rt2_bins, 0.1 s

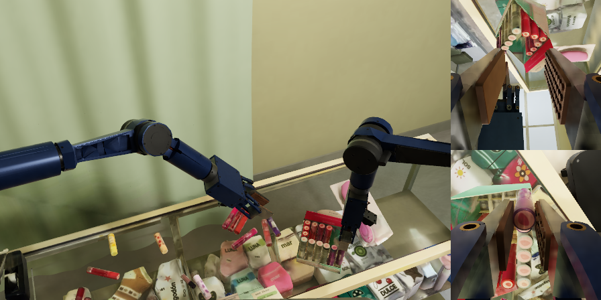R 488 -251 119, -2 1 -100, -94 35 2, 16. L 515 -56 217, 13 -65 -74, 99 14 6, 29. Camera -120 30 936, 76 0 -65, -1 -100 -2

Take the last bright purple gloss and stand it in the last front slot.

0 128 128 127 128 128 128 224 128 128 128 128 128 128 153
